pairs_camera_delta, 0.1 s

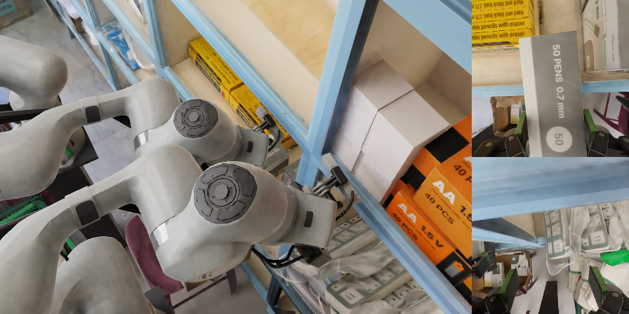R 123 121 821, 40 24 88, 48 77 -42, 88. L 22 29 1075, 26 26 93, 57 74 -36, 69. Camera 1050, 0 -49 -87

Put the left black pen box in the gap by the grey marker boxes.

L: position x=+30 y=-2 z=+7 rotation rx=-1.1 ry=+1.0 rz=+1.7 grip=-40
